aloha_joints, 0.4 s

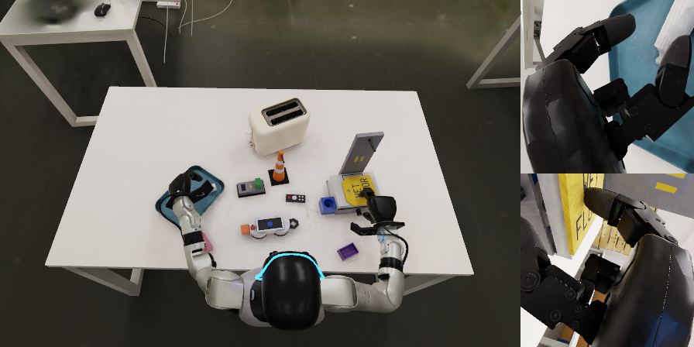R joints 5 -57 -2 18 -31 -19 -12, 322 -306 67, 50 11 -86, 83 22 51, 52, tips 2 54 133, 0 116 129, -40 45 61. L joints -20 27 16 15 38 17 -24, 384 265 71, 37 -53 -77, -91 -37 -18, 39, tips -4 -63 132, -5 -107 134, -41 -42 56. Camera -120 48 1046, 50 1 -87, 1 -100 0
[-0.341, 0.464, 0.274, 0.267, 0.661, 0.305, -0.420, 0.41, -0.004, -0.063, 0.132, -0.005, -0.107, 0.134, -0.041, -0.042, 0.056, 0.084, -1.002, -0.028, 0.307, -0.546, -0.336, -0.213, 0.55, 0.002, 0.054, 0.133, 0.000, 0.116, 0.129, -0.040, 0.045, 0.061]

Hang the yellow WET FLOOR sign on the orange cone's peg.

[-0.341, 0.464, 0.274, 0.267, 0.661, 0.305, -0.420, 0.47, -0.004, -0.063, 0.132, -0.004, -0.106, 0.134, -0.041, -0.042, 0.056, 0.191, -1.021, -0.078, 0.253, -0.532, -0.331, -0.225, 0.60, 0.003, 0.054, 0.133, 0.000, 0.116, 0.129, -0.040, 0.045, 0.061]
